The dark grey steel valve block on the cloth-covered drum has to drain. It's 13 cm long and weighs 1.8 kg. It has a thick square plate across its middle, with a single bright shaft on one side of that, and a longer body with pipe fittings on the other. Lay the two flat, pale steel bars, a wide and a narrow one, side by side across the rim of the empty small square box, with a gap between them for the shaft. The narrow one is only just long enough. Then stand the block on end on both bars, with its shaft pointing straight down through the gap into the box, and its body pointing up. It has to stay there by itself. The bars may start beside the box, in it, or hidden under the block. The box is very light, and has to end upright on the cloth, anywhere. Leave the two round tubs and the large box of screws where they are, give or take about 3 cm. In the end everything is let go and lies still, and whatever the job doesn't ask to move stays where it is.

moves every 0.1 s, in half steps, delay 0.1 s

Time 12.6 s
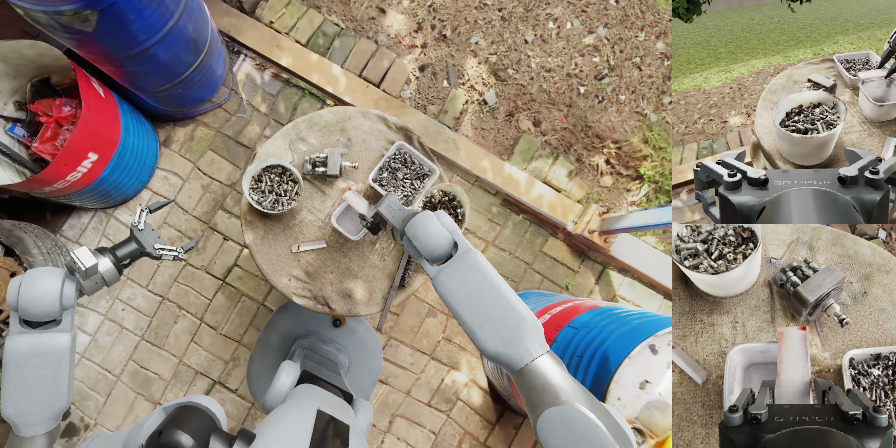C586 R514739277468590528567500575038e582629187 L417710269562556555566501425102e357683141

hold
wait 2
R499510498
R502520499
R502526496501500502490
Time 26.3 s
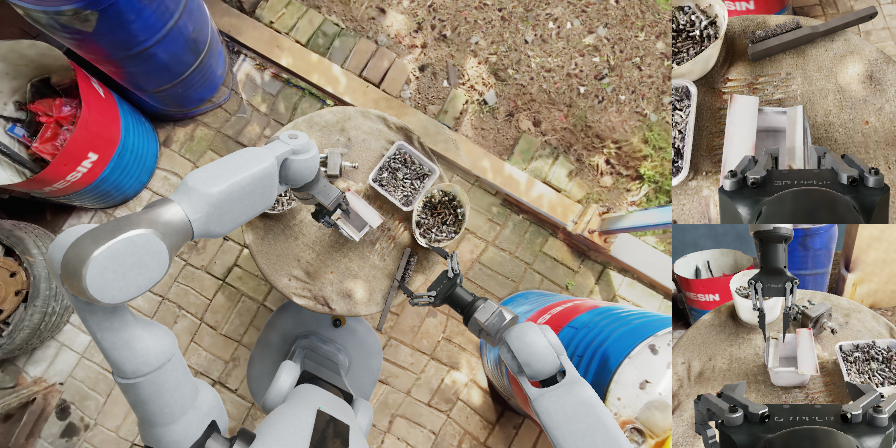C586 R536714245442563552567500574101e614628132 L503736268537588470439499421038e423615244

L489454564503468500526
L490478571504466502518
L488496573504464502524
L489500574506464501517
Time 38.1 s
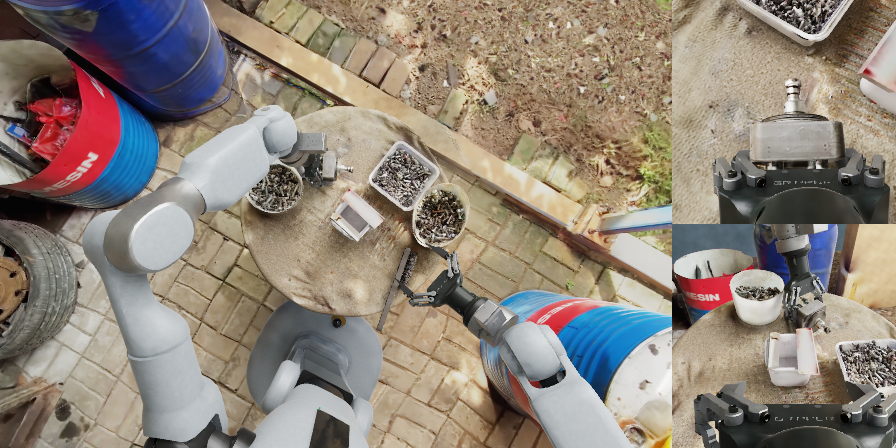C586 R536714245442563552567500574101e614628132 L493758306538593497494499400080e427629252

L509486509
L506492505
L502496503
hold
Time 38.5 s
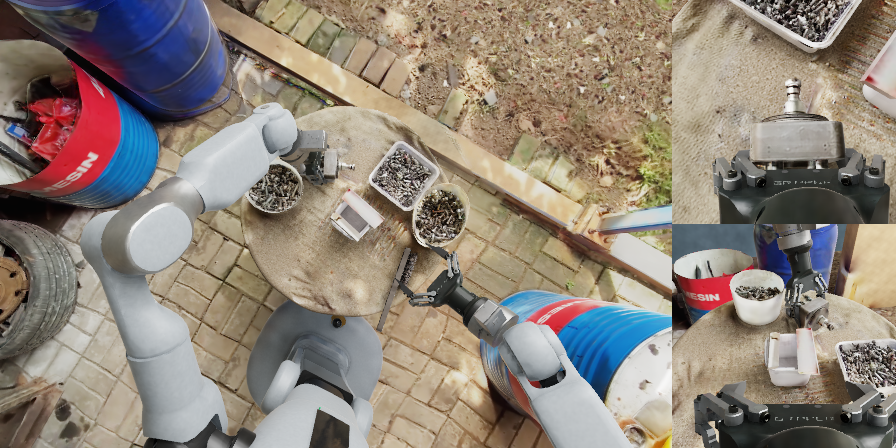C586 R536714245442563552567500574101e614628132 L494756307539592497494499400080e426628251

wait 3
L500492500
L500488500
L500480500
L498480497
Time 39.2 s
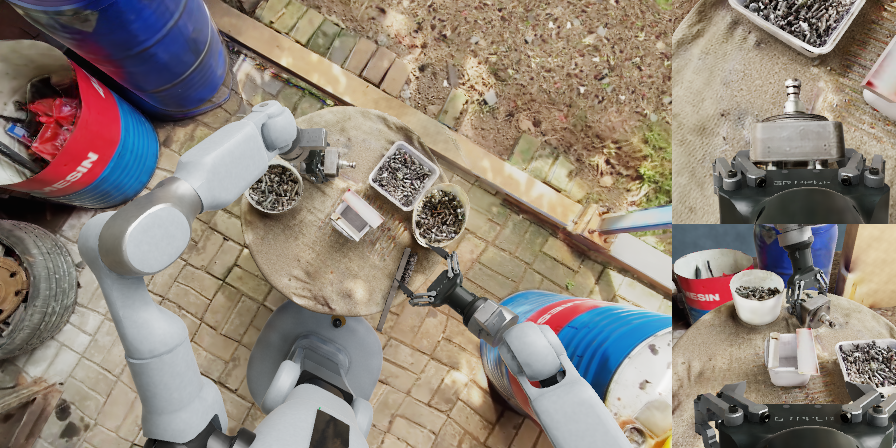C586 R536714245442563552567500574101e614628132 L494753308539592498494500400080e426627251

L497474495
L495470496
L495462496
L496458498
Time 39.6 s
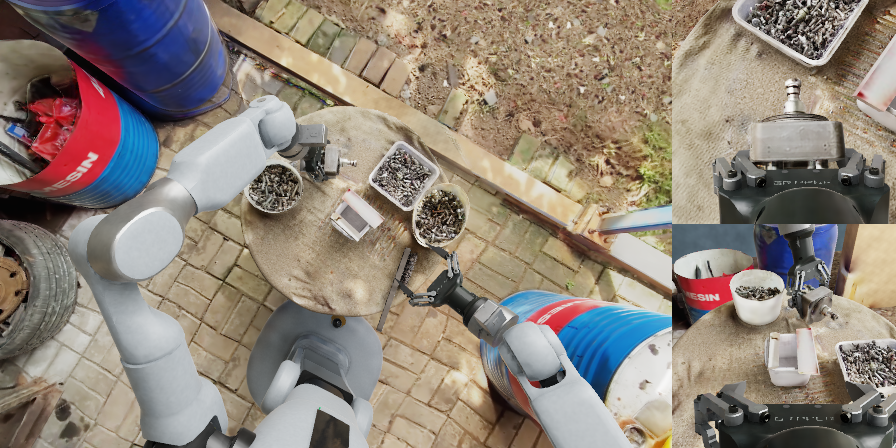C586 R536714245442563552567500574101e614628132 L494746307540592498494500400080e425623249

L496456498
L493458497
L493458497
L493458497
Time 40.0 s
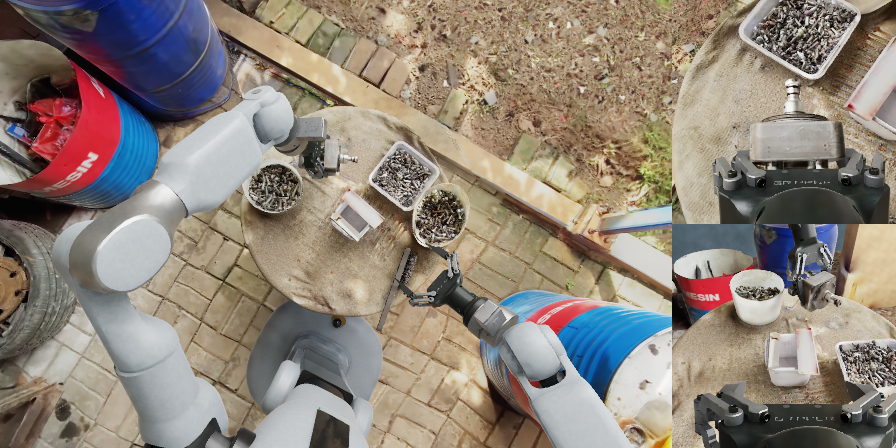C586 R536714245442563552567500574101e614628132 L494736307540592497494500400080e423618246

L494458499
L496456498
L496456498
L497456500
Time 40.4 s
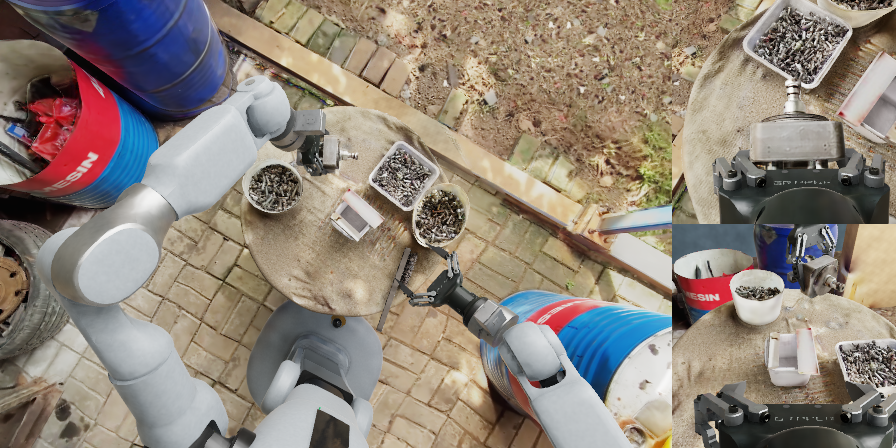C586 R536714245442563552567500574101e614628132 L494727307540592497494499400080e422614243

L496458501
L495458503
L493474505
L496492505
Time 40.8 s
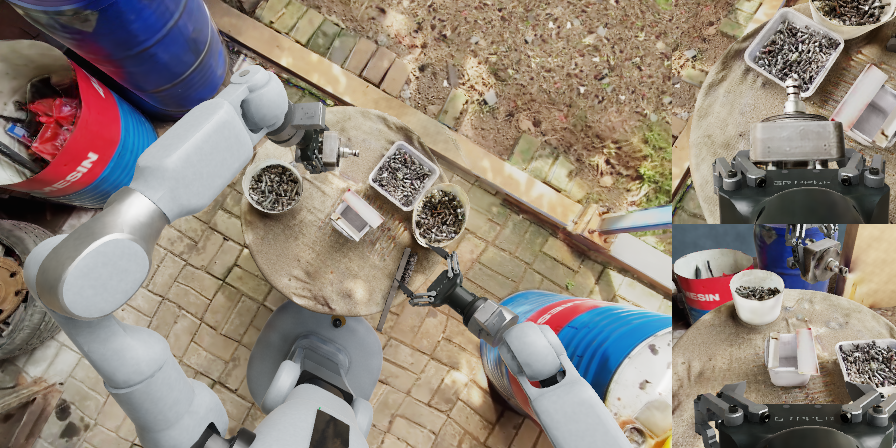C586 R536714245442563552567500574101e614628132 L495718307540592497494500400080e421611241

L494504502
L494506502
L496506501
L496506501
L496506501
L497504500
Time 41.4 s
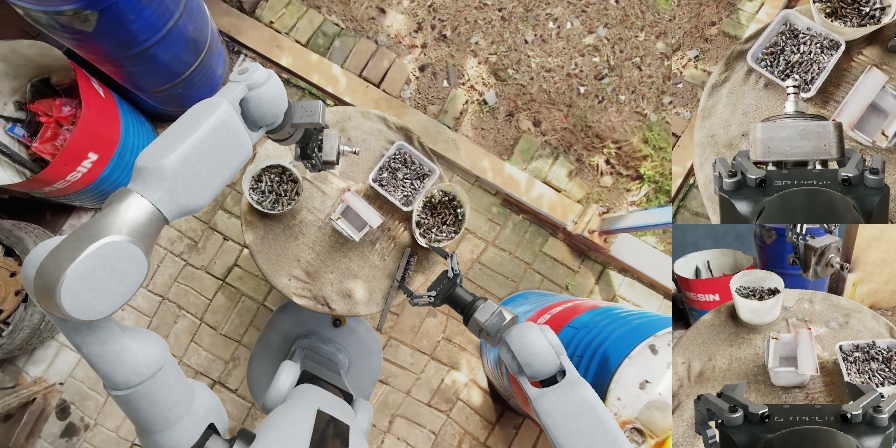C586 R536714245442563552567500574101e614628132 L494719307539592497494500400080e421611240

hold
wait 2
L502500499506504501490
L502500496508508501490
L506498488513514501490
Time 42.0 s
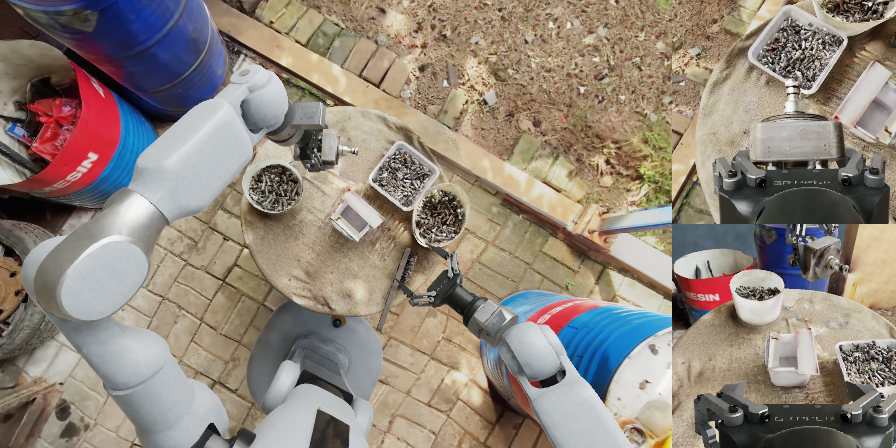C586 R536714245442563552567500574101e614628132 L493720307538592499492502400080e421610240

L510496486517518500490
L509496481520522500490
L509498479523526501490
L511500477524528503490
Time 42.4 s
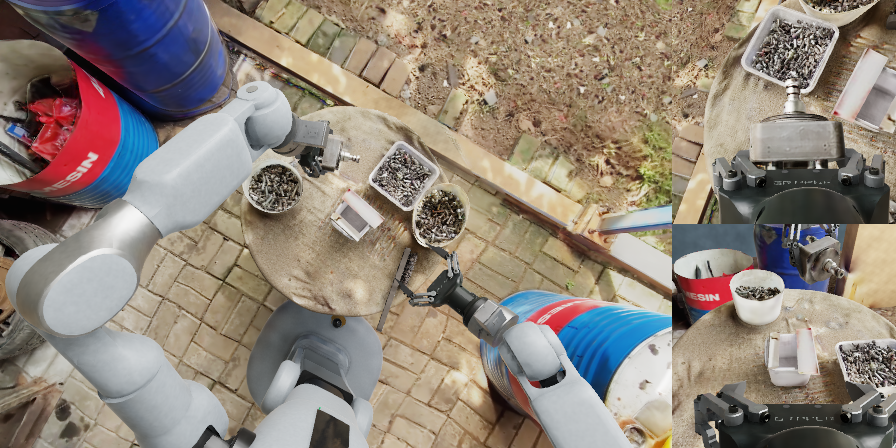C586 R536714245442563552567500574101e614628132 L495719305538592507477517404080e419606236

L511500477526528501490
L511498477526528501490
L511498477526528501490
L511498477526528501490
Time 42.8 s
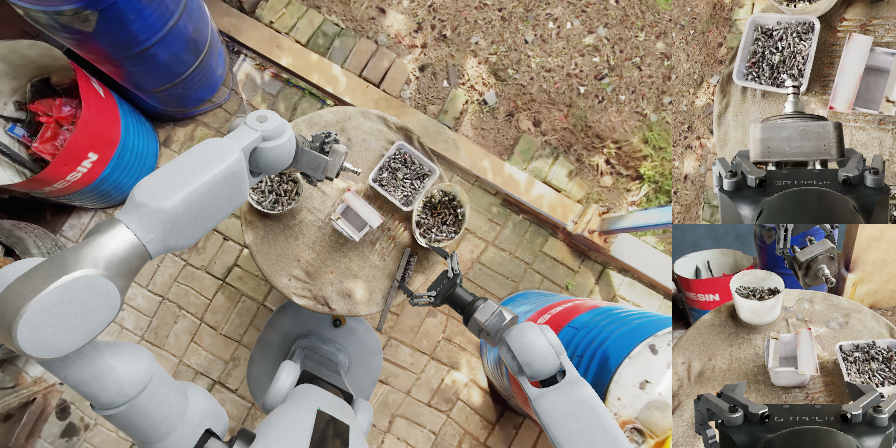C586 R536714245442563552567500574101e614628132 L497719302538591517458533416080e416602232

L511498477526528501490
L513498476526528501490
L512498479527528500490
L512498479527528500490
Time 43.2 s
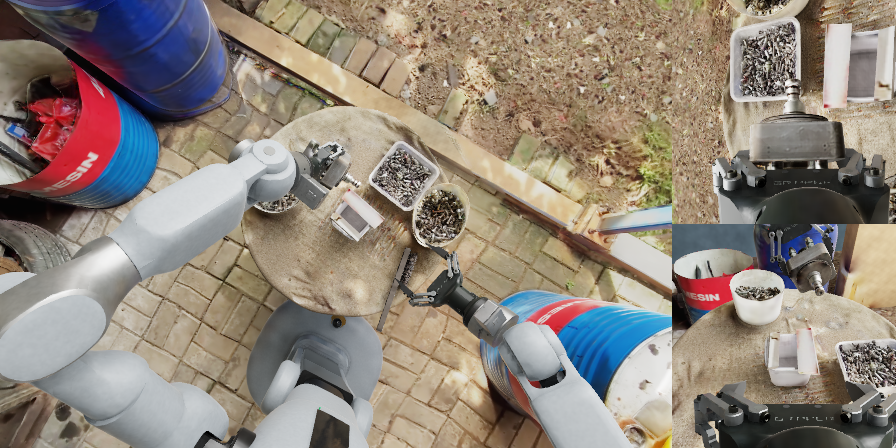C586 R536714245442563552567500574101e614628132 L498719298541588526442547433080e414599228

L512498479526528501490
L514496478526528501490
L513496481527528500490
L513496481527528500490
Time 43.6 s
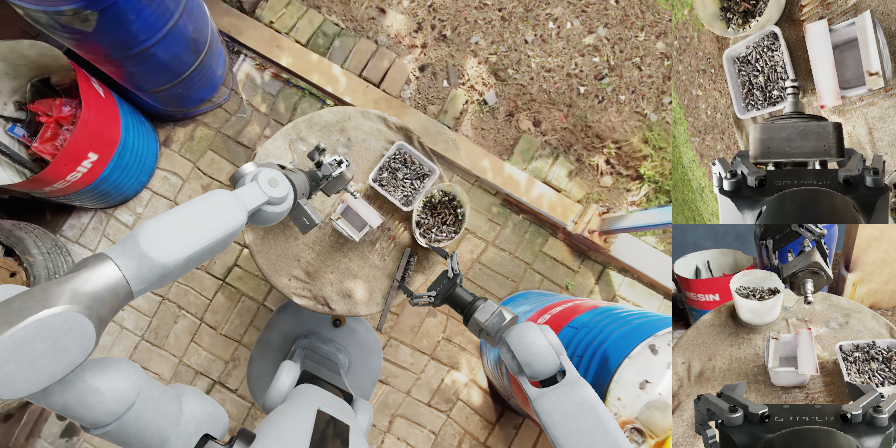C586 R536714245442563552567500574101e614628132 L500720294546583533430556456080e413597225

L513498481527528500490
L512496482527526500490
L512494482527526500490
L513494483527528500490
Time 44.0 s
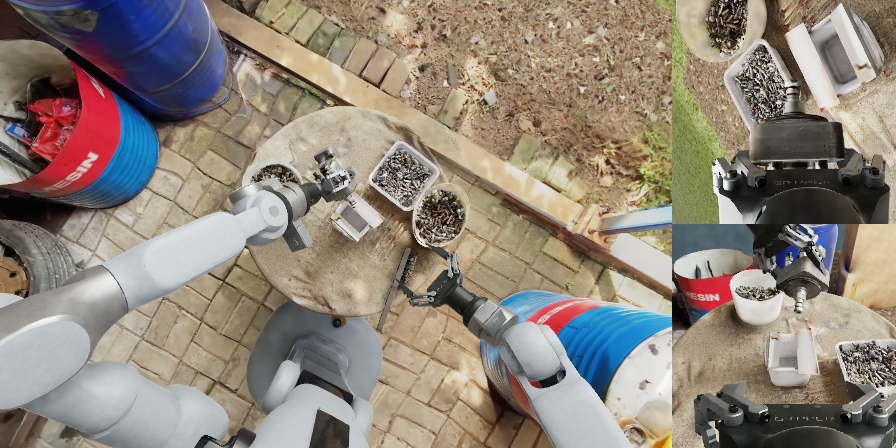C586 R536714245442563552567500574101e614628132 L501720291551577538423560482080e413596223

L514494482527528500490
L513494483527526500490
L514494482527528500490
L514494482529528499490
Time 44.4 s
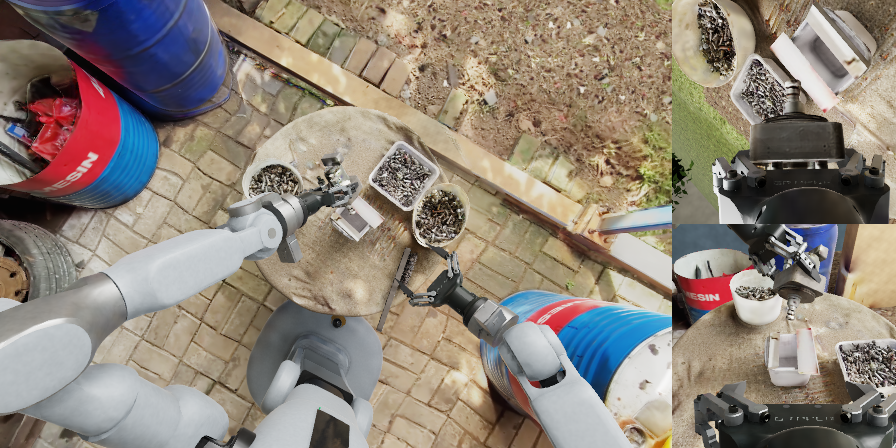C586 R536714245442563552567500574101e614628132 L503720287558571541420560509080e413595223

L513494483529526499490
L510498480527528500490
L511498477526528501490
L513498481527526500490
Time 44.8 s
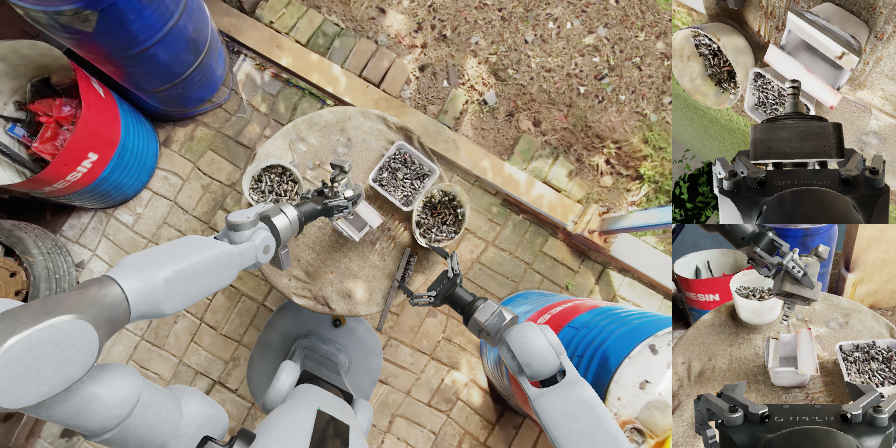C586 R536714245442563552567500574101e614628132 L505720284565564541424554536080e415595224

L514496482527528500490
L514498478526528499490
L512498479526528499490
L512500479527528500490
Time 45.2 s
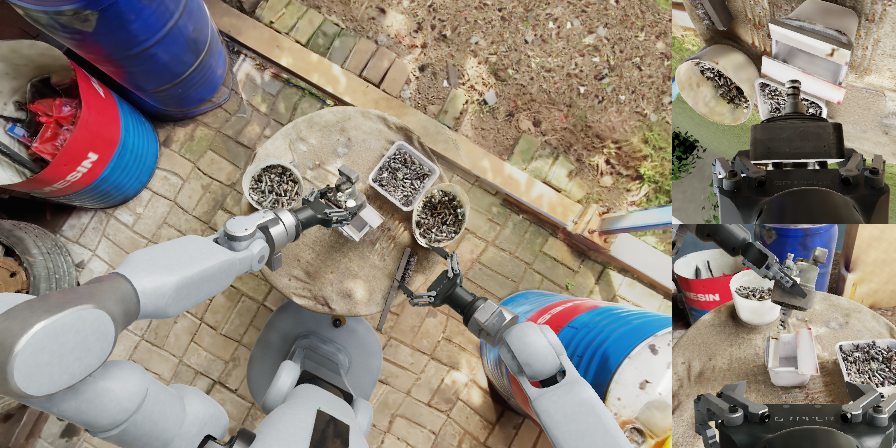C586 R536714245442563552567500574101e614628132 L507720281572557539433544560080e419596226

L512502479527528500490
L510502480527528500490e501518522
L510502480527528500490e489522523
L511500487526526499490
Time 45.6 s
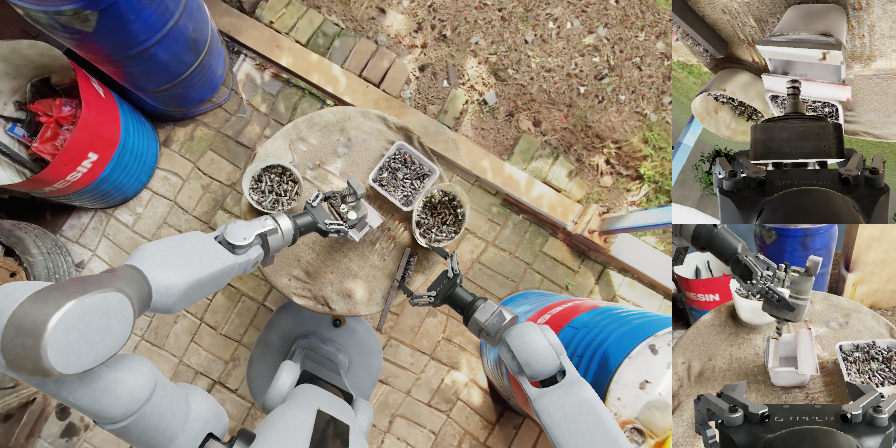C586 R536714245442563552567500574101e614628132 L509721276579552533447530580080e421599229

L511500487528526497490
L511502485526526499490e467532523
L510504486522522499490
L510498493517514496490
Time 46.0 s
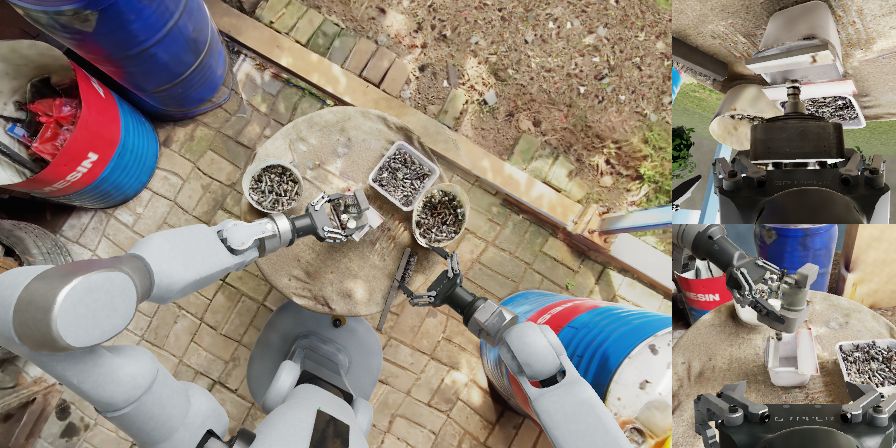C586 R536714245442563552567500574101e614628132 L510724273583549527462514592080e419603233

L513492493514514495490e461526511
L513490491514512495490
L511492492514512495490
L512492489508510494490e465524506
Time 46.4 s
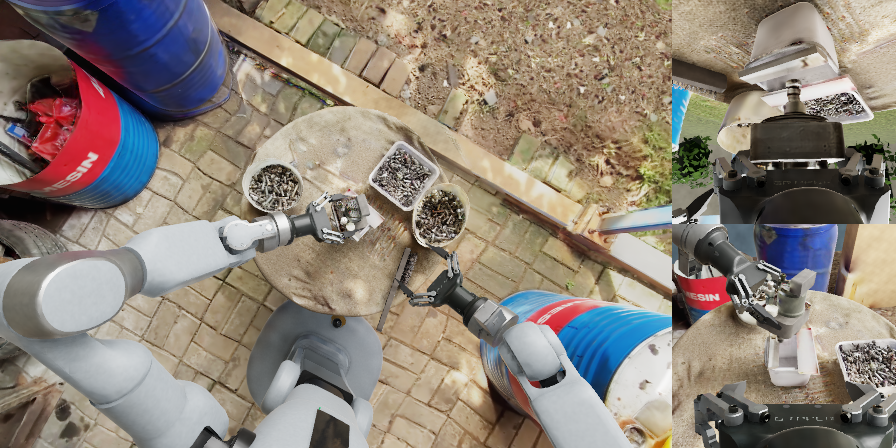C586 R536714245442563552567500574101e614628132 L511725273585547524471505596080e413607235

L512490489508510494490e461524504
L511490492511510495490
L513490493507508495490
L510488493502504496490e486510500
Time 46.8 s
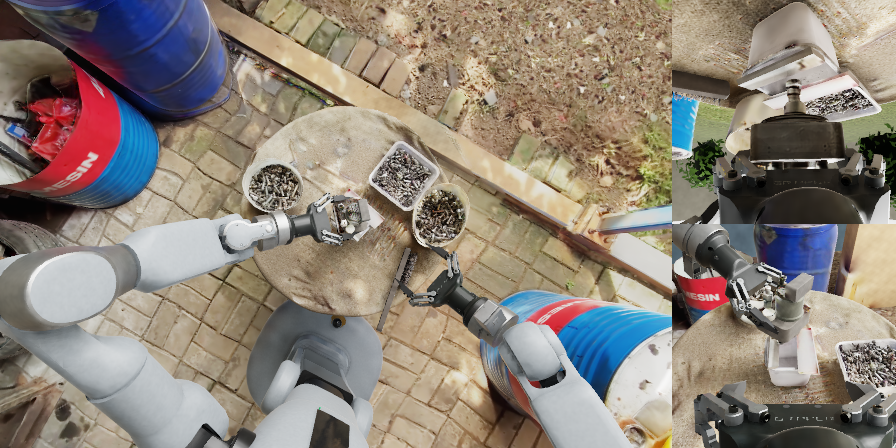C586 R536714245442563552567500574101e614628132 L511726272586546521476500597080e409610236

L510486493e484508499
L510484493503500493490
L513482493503500493490
L513484491500502493490
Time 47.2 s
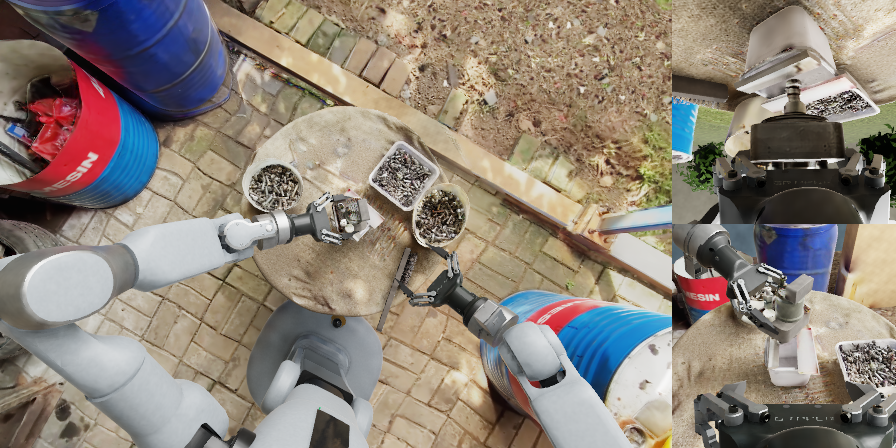C586 R536714245442563552567500574101e614628132 L511725272586545522476499597080e408611236

L509490491
L503494498
L502496499
hold
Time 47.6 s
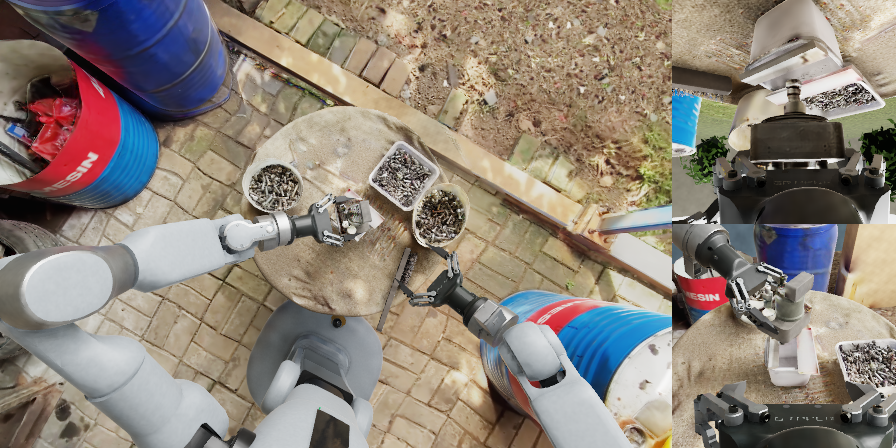C586 R536714245442563552567500574101e614628132 L512724271587544521477500597080e408611237

hold
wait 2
L506502505500500497490
L511506509502500496490
L509518509502500496490e466546517
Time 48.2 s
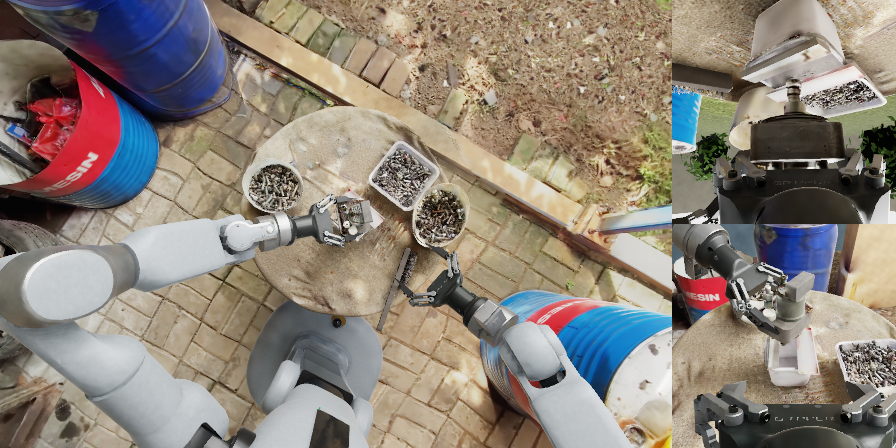C586 R536714245442563552567500574101e614628132 L514724271588542520478500597080e406614238

L502526506e452554515
L498528504
L501526504
L501526502e470544509
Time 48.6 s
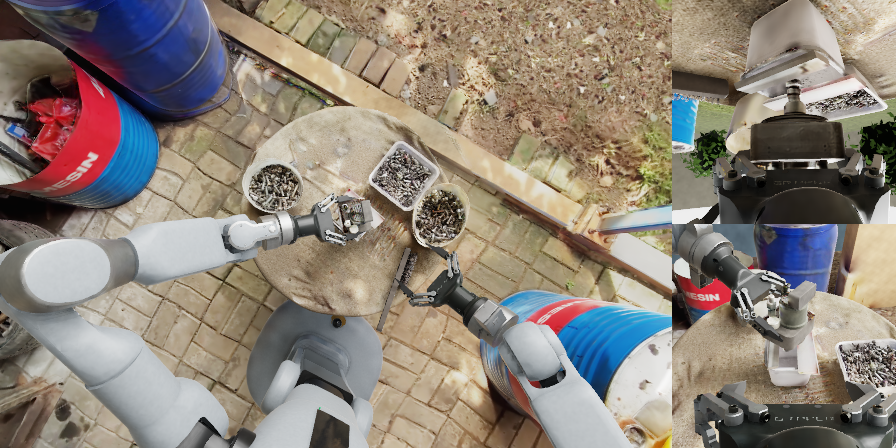C586 R536714245442563552567500574101e614628132 L514729272589541521477500597080e401622240

L500528500e456552507
L500526503
L501524502
L502516499e468538500
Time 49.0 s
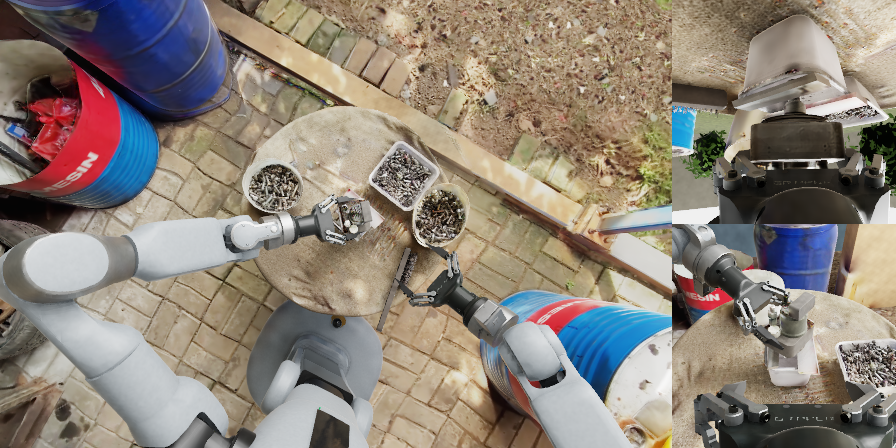C586 R536714245442563552567500574101e614628132 L514734272589541521477500597080e396629241

L500512497e457546494
L500510500
L502510499
L503510498e472534495
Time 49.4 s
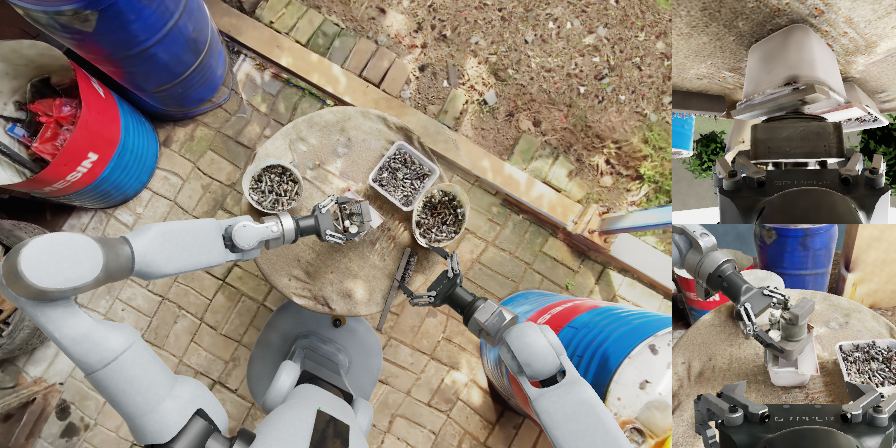C586 R536714245442563552567500574101e614628132 L514736272589541521477500597080e391635241

L503508498e464540491
L502506499
L502508496
L503510493
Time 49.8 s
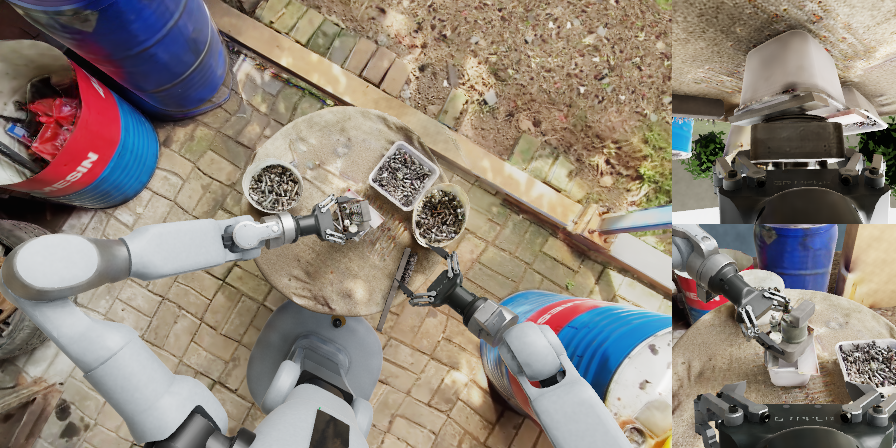C586 R536714245442563552567500574101e614628132 L514737273589541521477499597080e387640240

L504506495e486520498
L501506494e485520496
L499506496
L501506494
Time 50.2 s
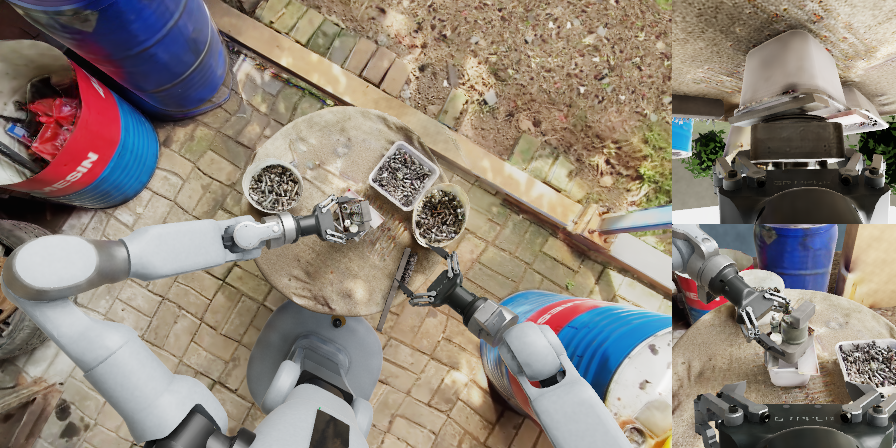C586 R536714245442563552567500574101e614628132 L514737273589541522477499597080e386641240

L500506493
L500506493
L501506494
L501506494
L499504496
L498504497
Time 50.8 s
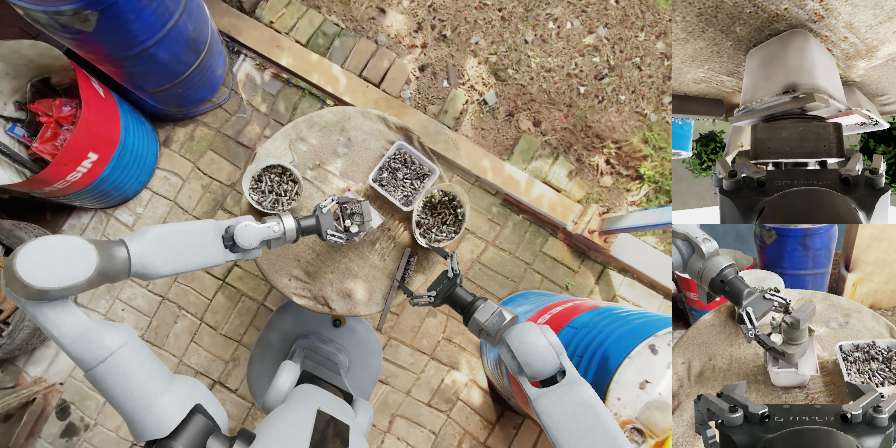C586 R536714245442563552567500574101e614628132 L514738273589541521477499597080e386642240

L498504497
L499504496500500500523
L499504496500500500523
L498506497498500501519
L491516501498500504506
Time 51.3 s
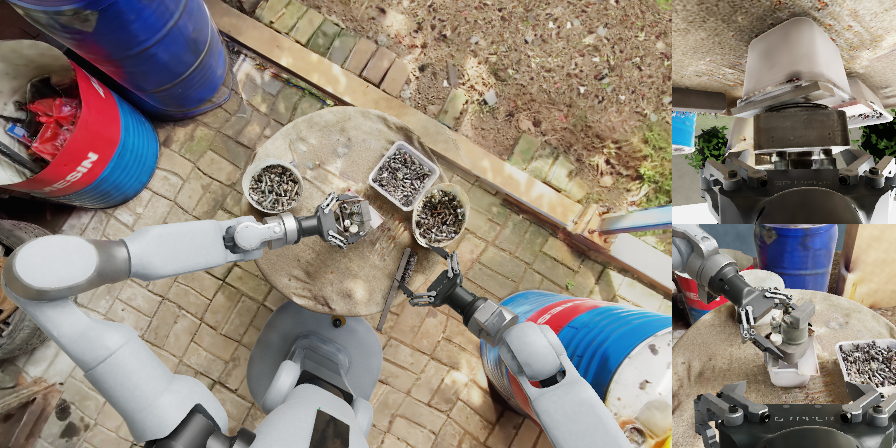C586 R536714245442563552567500574101e614628132 L515736272590539521478499598100e386642240

L491514501
L493508505
L497506502
L480488497
